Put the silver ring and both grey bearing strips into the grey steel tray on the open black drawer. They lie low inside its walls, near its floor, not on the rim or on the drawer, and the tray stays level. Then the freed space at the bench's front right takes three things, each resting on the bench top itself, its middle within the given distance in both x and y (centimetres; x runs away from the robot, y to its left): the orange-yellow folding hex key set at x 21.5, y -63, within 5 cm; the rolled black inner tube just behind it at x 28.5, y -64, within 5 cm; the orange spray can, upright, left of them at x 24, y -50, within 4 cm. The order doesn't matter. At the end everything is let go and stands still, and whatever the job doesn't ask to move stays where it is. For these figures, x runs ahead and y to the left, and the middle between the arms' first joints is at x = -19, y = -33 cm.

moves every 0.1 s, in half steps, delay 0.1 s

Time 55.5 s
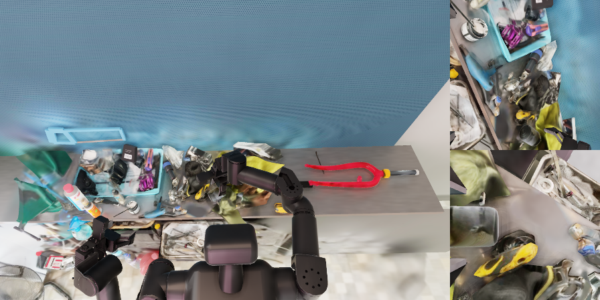C555 R485810407479597488451500587071e560737360 L395773350532560574592501460107e406787255

R498512500e496520498
R498514500e496522498
R496512496
R498506500
hold
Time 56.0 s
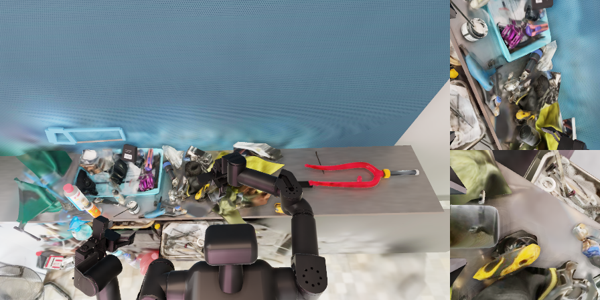C555 R485812407479597488451500587071e559740359 L395773350532560574592501460107e406787255

hold
R496498500
hold
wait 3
R500506500
R502510500
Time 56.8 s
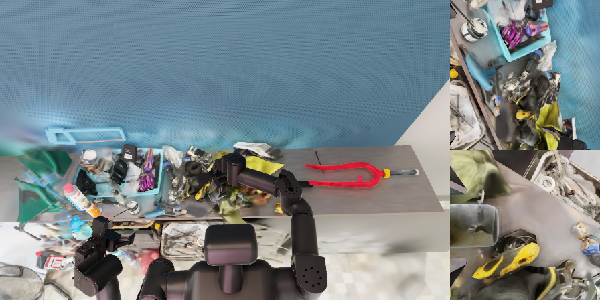C555 R485812407479597488451500587071e559740359 L395773350532560574592501460107e406787255

R502512500500498500500
R502508502
R502510502
R502514500
R504516500500498498500
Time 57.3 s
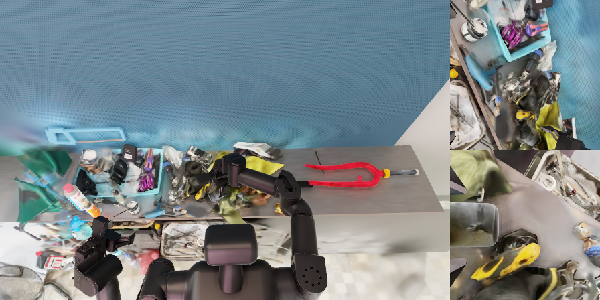C555 R485814407478597488450500587071e559741359 L395773350532560574592501460107e406787255

R504512500
R502510500
R502512498
R502516498
R502512500
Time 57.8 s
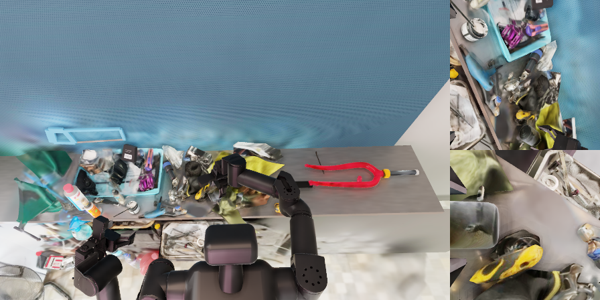C555 R485817407479597488449500586071e558743359 L395773350532560574592501460107e406787255

R502510500
R502512500e500518496
R502516498e498520496
R498510496
R500504500500500502460
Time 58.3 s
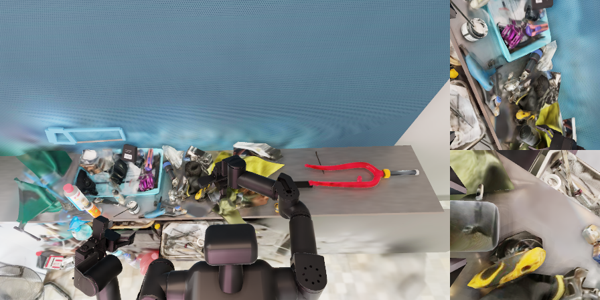C555 R485820407480597487449500586071e558745358 L395773350532560574592501460107e406787255

R500500502500500502460
R500500500500500500460
R502500502500500500460
R502500502500500500460
R502500502500502500460
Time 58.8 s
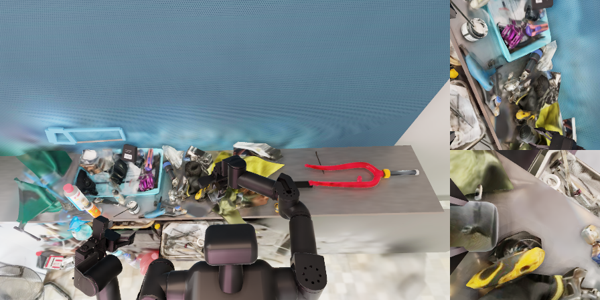C555 R485820407479597487449500586043e558746358 L395773350532560574592501460107e406787255

R502500500500502500460
R502500500500500500460
hold
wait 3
R500472500
R500442502
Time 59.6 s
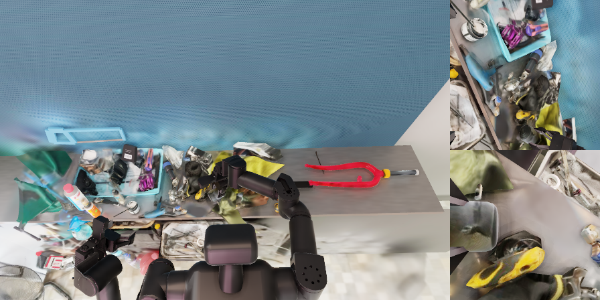C555 R485820407479597487449500586043e558746358 L395773350532560574592501460107e406787255

R512416505502502500490
R526408504502504500490
R548438504502508500490
R560468503502512502490
R570492500500514500490e567510490
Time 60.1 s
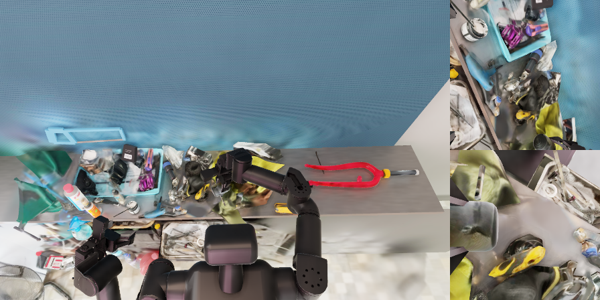C555 R492804407479597488452501588043e567737359 L395773350532560574592501460107e406787255

R568496500500512500490e563514485
R567502495500510502490
R568502498500512500490
R570500500500512500490
R568498498500510502490
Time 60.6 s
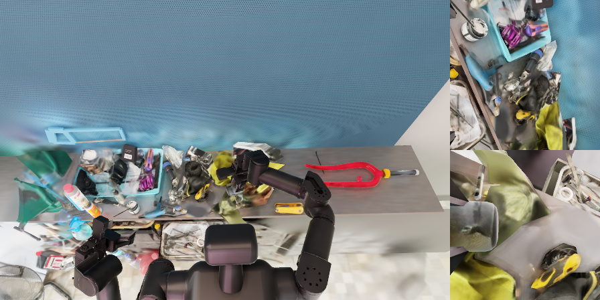C555 R508804407478597490461501592043e582739356 L395773350532560574592501460107e406787255

R568500500500512502490
R568500500500512500490
R568500498500512500490
R568500498502512500490e551510470
R570500498502512500490e549512468
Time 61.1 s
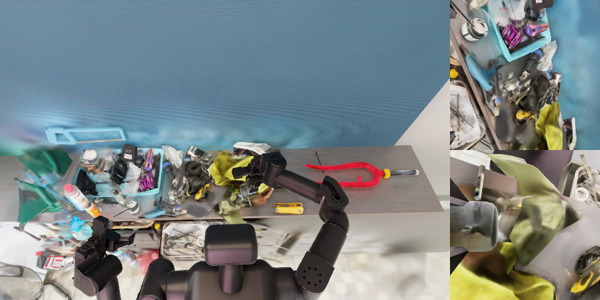C555 R528804406477597493471500596043e597739349 L395773350532560574592501460107e406787255

R569502496500512502490
R570502498500512500490
R568500500500512500490
R566500499500512502490
R568500498500512502490
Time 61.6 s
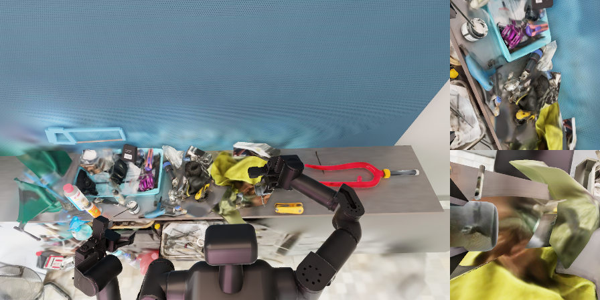C555 R546805406476597495482501598043e608740341 L395773350532560574592501460107e406787255

R570500498500512500490
R568498498500512500490
R568500500502512500490
R568500500502510500490e527508466
R566508497500512500490e525512468
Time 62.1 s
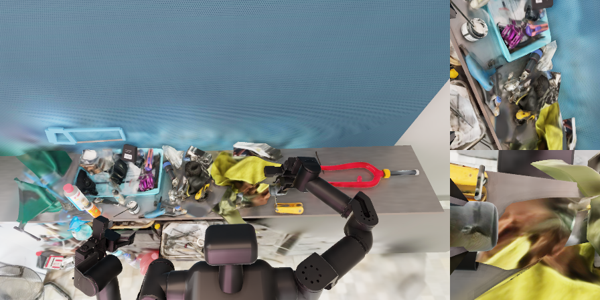C555 R563805405476597498492500600043e616739333 L395773350532560574592501460107e406787255

R564518499500514502490
R540514499500508500490
R530520500
R524528500
R530532498500504500490
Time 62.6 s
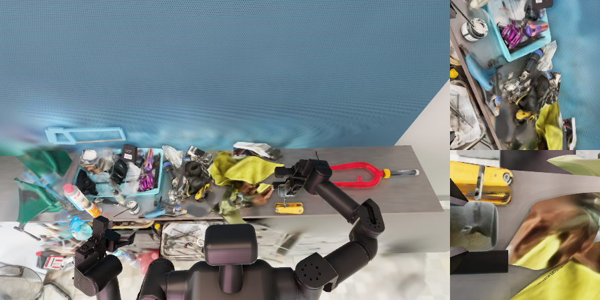C555 R575809405475597499497500600043e620741328 L395773350532560574592501460107e406787255

R518520497
R510518499
R506518500
R508520499
R504516498
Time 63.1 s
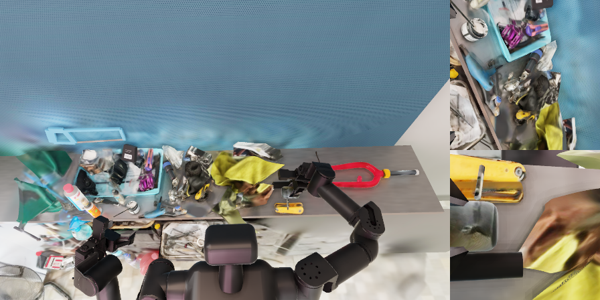C555 R579815405476597500499500600043e620742326 L395773350532560574592501460107e406787255

R502512500
R502510500
R500512500
R502514500
R502512500
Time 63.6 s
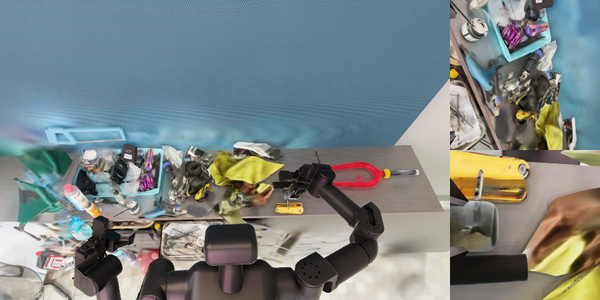C555 R580818405475597500499500600043e620743326 L395773350532560574592501460107e406787255

R500508500500500500517
R498504500500500500517
R498500502500500500514
hold
hold
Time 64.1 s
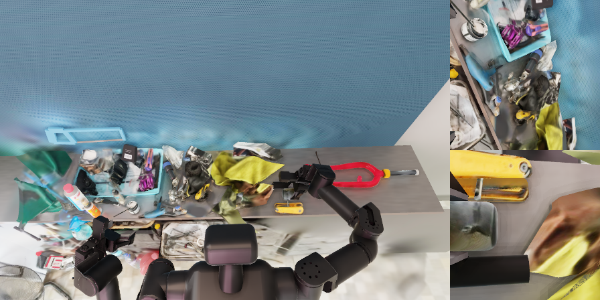C555 R580819405475597500499500600058e620743326 L395773350532560574592501460107e406787255

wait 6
R500476498
R502450498
R515422493502502500500
R529408484502506500500
R542424477502508500500
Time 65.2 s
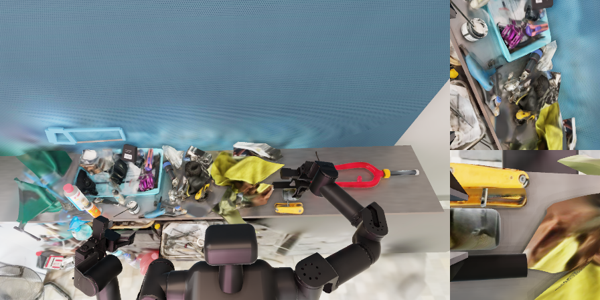C555 R582808403476597499500501600058e622740324 L395773350532560574592501460107e406787255

R546444474502510500500
R547460470500510500500
R546462472502508500500
R544464472502508500500
R547464470500510500500
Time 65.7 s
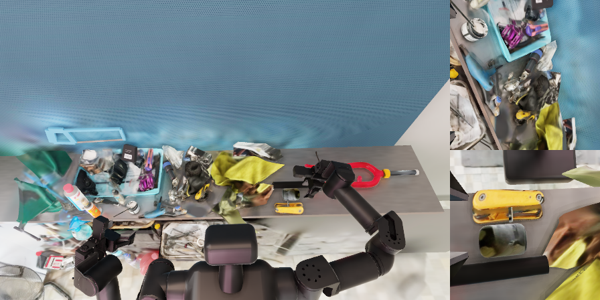C555 R593796396476597502508500600058e628734314 L395773350532560574592501460107e406787255

R545464470500510500500
R544464472502508500500
R538468475502508500500
R532474479500506500500
R515484489
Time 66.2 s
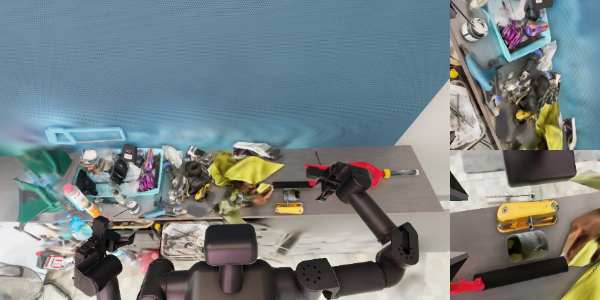C555 R604788389476597503516500599058e632730304 L395773350532560574592501460107e406787255

R504494496
hold
hold
L490500505502496500500e502502504
L458504521506486500500e505510512
L418510539512474501500e510518527
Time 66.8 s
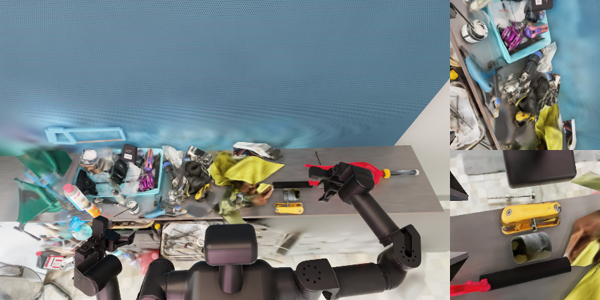C555 R605787388476597503516500599058e632730303 L393773351529559575593502462107e406787256

L389518553516462499500e515526539
L367526557518454497500e518530550
L357538556518452496500e521530558
L359548553517450493500e521530564
L372558548513452493500e521526566
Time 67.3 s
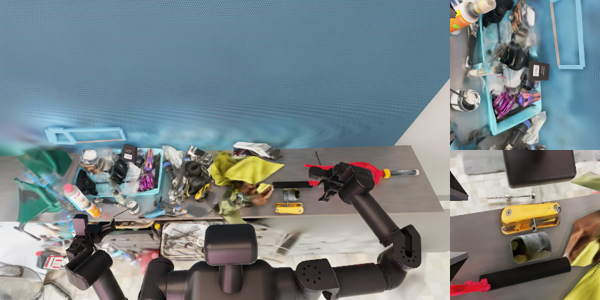C555 R605787388476597504516500599058e633730302 L360780364496547588600506501107e410793266

L390560541511456493500e519520562
L413558533507464493500e517516556
L442548525504474494500e514510545
L468528517502484496500e510506527
L491514509502494498500e503502512
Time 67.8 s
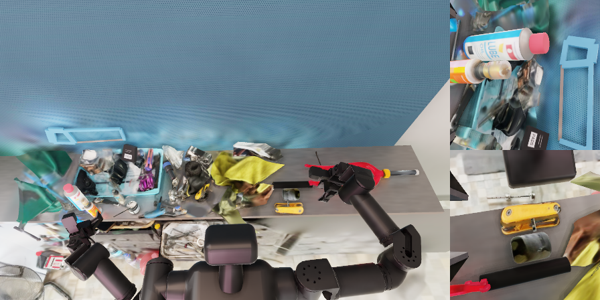C555 R605787388476597504516500599058e633730302 L336792372469543585594501533107e414797279

L498502504
hold
hold
hold
L498512506498500498488
L495522512500500498488
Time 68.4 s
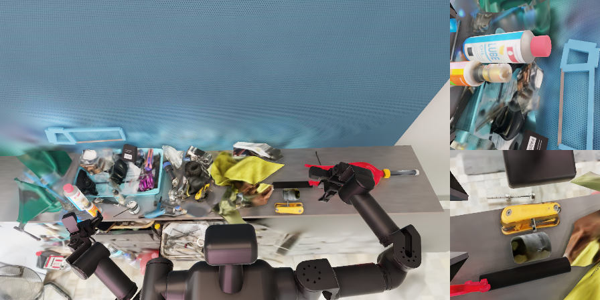C555 R605787388476597504516500599058e633730302 L335794373468542585593500536107e414798280

L493524517500500500491
L495522516
L495522516500500500486
L493522515500500500486
L495526516500500500490e494498498
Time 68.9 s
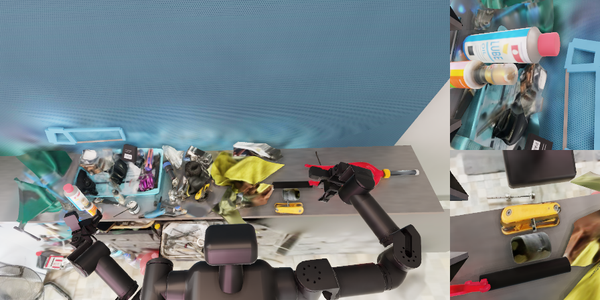C555 R605787388476597504516500599058e633730302 L333800376468542585593500536087e414798282

L495526516e492496497
L495520510
L495518512498500500493
L491516517500500500493
L493514517500500500495
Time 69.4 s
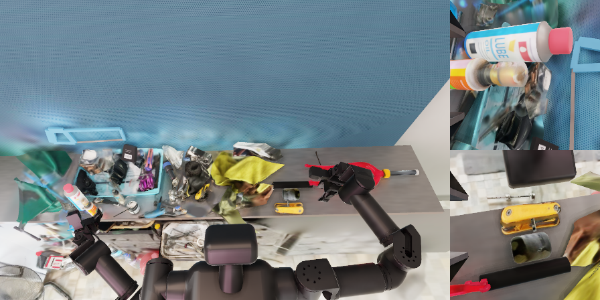C555 R605787388476597504516500599058e633730302 L332805380468543585593500536077e414797282

L492514519500500500494
L492514521500500500495
L493510515
L493508517500500500495e486494503
L492510521e486492505
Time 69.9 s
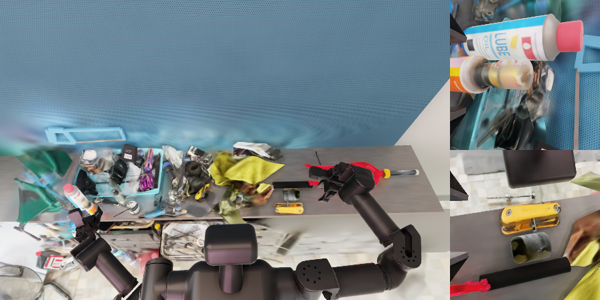C555 R605787388476597504516500599058e633730302 L330809384468543585593499536070e413797285

L493512517498502502495
L495508514
L497500508500500500460
L498498504500500500460
L498498502500500502460
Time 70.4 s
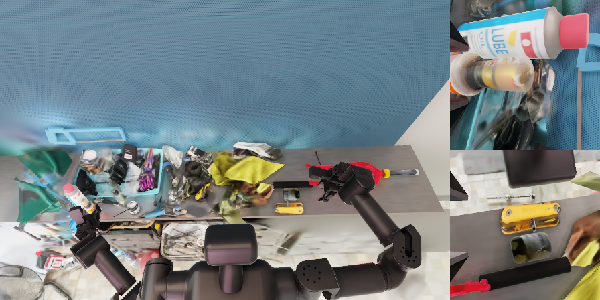C555 R605787388476597504516500599058e633730302 L329811387468543584594500535047e410796286

L500500502500500502460
L500500502500500500460
L500498500500500500460
L500476498
L502454498
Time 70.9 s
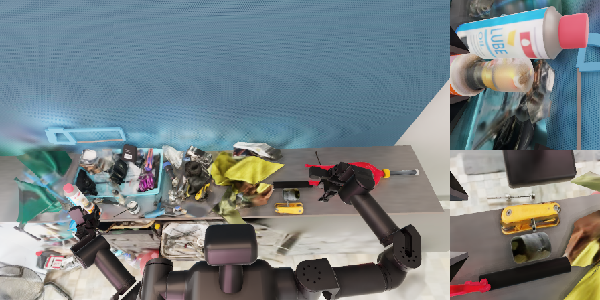C555 R605787388476597504516500599058e633730302 L329811387468543584593500536041e410795287

L504418498
L508396499
L520384500
L532386501
L550396502
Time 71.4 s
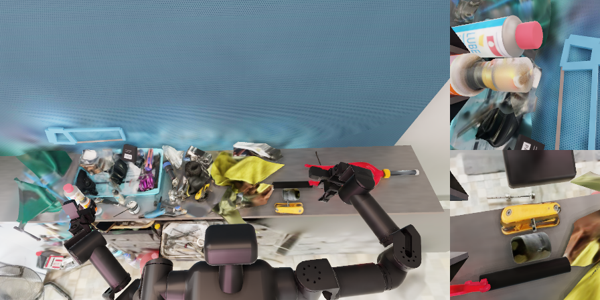C555 R605787388476597504516500599058e633730302 L333792386468545584593499536041e406793288

L562402503
L574414504
L580422505
L570436506
L556448507508504505490
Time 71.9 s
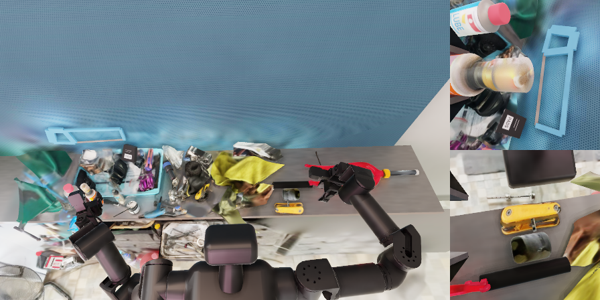C555 R605787388476597504516500599058e633730302 L350773386468544584593500536041e405792293

L530468504504500502490
L512488501
L504494500e485492485
L496494496e485492487
L487494491
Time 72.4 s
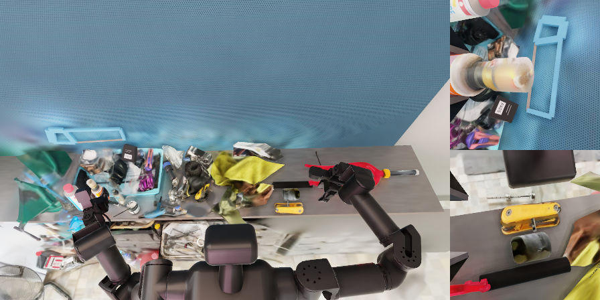C555 R605787388476597504516500599058e633730302 L356768387469541586594500534041e404791293

L496498498e506502504
L493496493e515508511
L496498498e521512516
Le521512516
Le523512516
Le523514516
Le523514516
Le523514516
L504502502e494496498
L515504515498504500490e496498500
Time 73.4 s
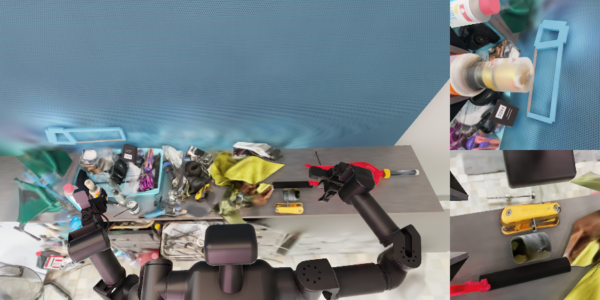C555 R605787388476597504516500599058e633730302 L355767387468542585593500535041e401790291

L532510531500510498490e501500508
L556514551500516498490e509504517
L575518562500520498490e512506523
L594520574500524498490e516506527
L614524582502526496490e517508532
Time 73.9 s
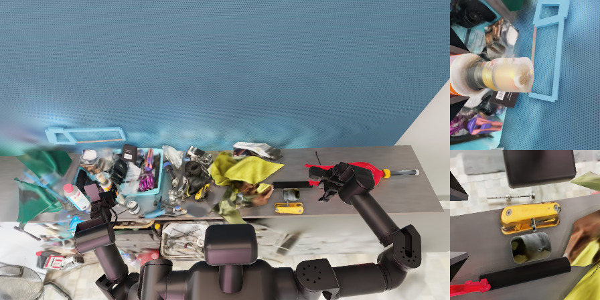C555 R605787388476597504516500599058e633730302 L367770397477543587597500525041e402790294

L631524587502530496490e521508534
L649526587500534496490e523506538
L670524584502536496490e527506540
L686524578502536496490e529506541
L701524565502538496490e531504543
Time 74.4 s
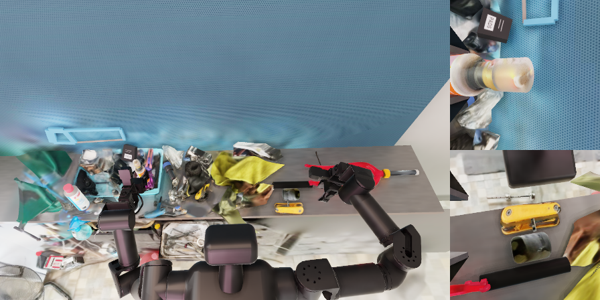C555 R605787388476597504516500599058e633730302 L402777418502542591600498498041e407791302

L712522554502540496490e533504543
L722522538502542496490e535502543
L725520523502542496490e535500543
L727520503502542498490e537500541
L726522487502542498490e537498539
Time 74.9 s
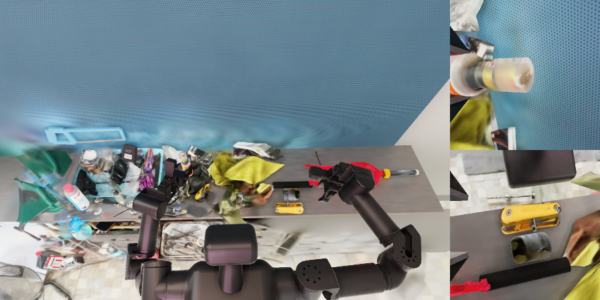C555 R605787388476597504516500599058e633730302 L456783428534540585593496464041e415792312

L719522470502540498490e535496537
L709526453500538500490e535496535
L696526438500538502490e535496533
L682528429502536502490e532494529
L665530421502534502490e530494527
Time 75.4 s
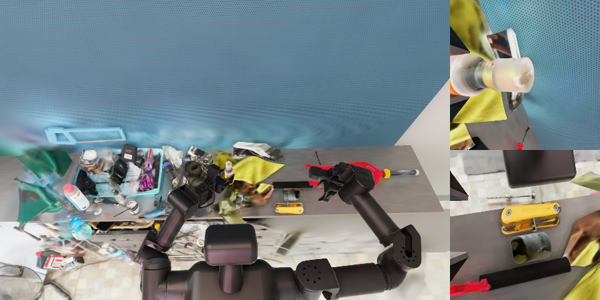C555 R605787388476597504516500599058e633730302 L507791418560539570577497436041e423791320

L647534416500532504490e528494522
L627532416500528504490e526494522
L607530421502524502490e521494518
L588530427502522504490e519494516
L572528434500520504490e517496513
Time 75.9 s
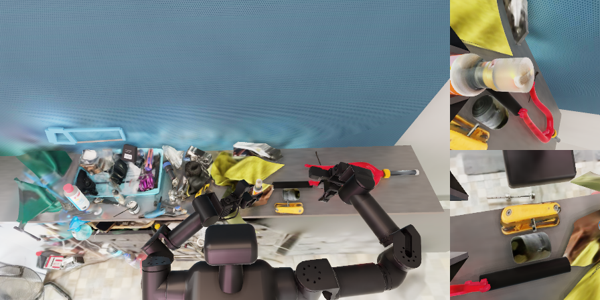C555 R605787388476597504516500599058e633730302 L539800398574541554559499420041e429790324

L559518447500516502490e515496511
L542514459500510502490e511496509
L524506476500506500490e507498507
L513498489e504498502
L506496497
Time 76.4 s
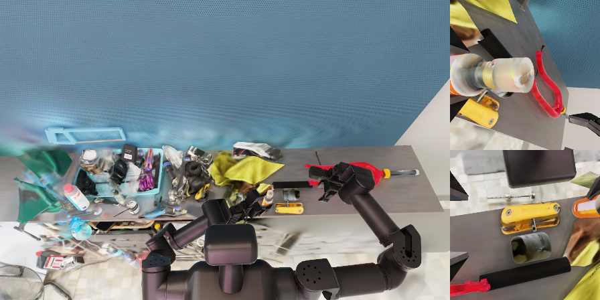C555 R605787388476597504516500599058e633730302 L549805388577543547552500415041e431789326

L506496497
L506496497
L506496497
L506496497
L504496496
L502498498
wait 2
L502508498
L502520498
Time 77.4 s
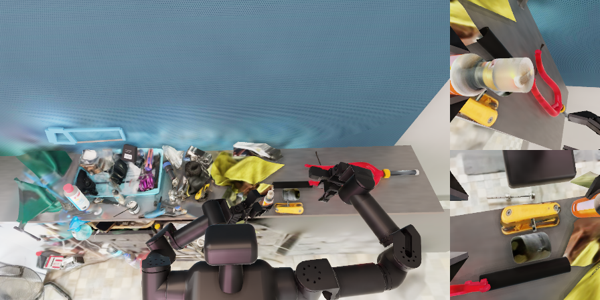C555 R605787388476597504516500599058e633730302 L549804387578543546551500414041e431789326

L500526500
L498528498
L496524500
L496520498e492496503
L496516498e491494507
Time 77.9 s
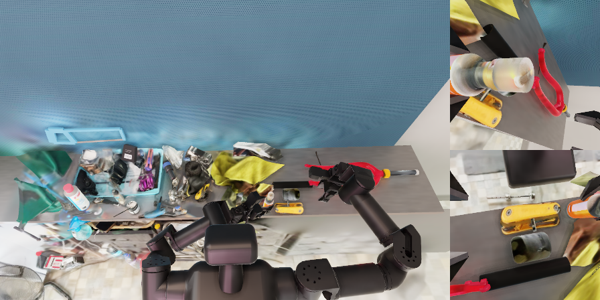C555 R605787388476597504516500599058e633730302 L550809387578542546551499414041e431790325

L496512502
L496508504502500502533
L496504504500500502533
L496502502500500500528
L496504502500498500510
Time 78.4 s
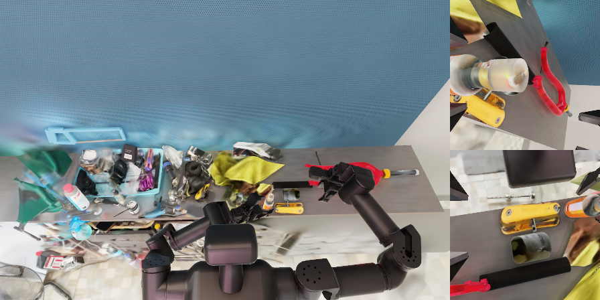C555 R605787388476597504516500599058e633730302 L550810387578542546551500414067e430789326

L496506502
L496506500
L498506500
L498504500
L481482490
L465458481
